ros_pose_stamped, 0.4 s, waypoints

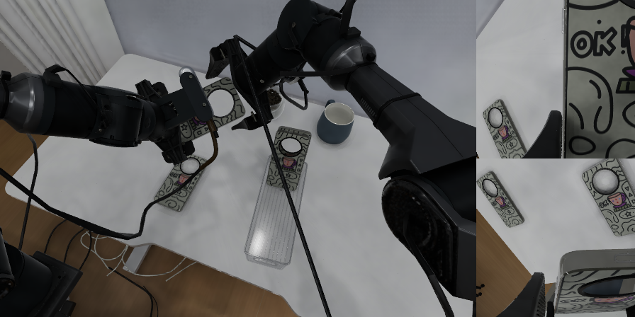R 381 112 305, 4 56 -82, -56 -67 -49, 98. L 323 191 270, 61 8 -79, -56 -66 -50, 80. Camera 19 -41 713, 51 19 -84, 34 -94 0
right_pose: {position: {x: 0.3806, y: 0.1123, z: 0.3053}, orientation: {x: -0.911, y: 0.288, z: 0.067, w: 0.288}}
right_gripper: {position: 0.0979}
left_pose: {position: {x: 0.3226, y: 0.1907, z: 0.2700}, orientation: {x: -0.868, y: 0.376, z: -0.278, w: 0.167}}
left_gripper: {position: 0.0795}

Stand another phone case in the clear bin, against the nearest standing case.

right_pose: {position: {x: 0.3846, y: 0.1142, z: 0.3045}, orientation: {x: -0.908, y: 0.290, z: 0.063, w: 0.294}}
right_gripper: {position: 0.0955}
left_pose: {position: {x: 0.3226, y: 0.1909, z: 0.2699}, orientation: {x: -0.868, y: 0.376, z: -0.277, w: 0.167}}
left_gripper: {position: 0.0691}
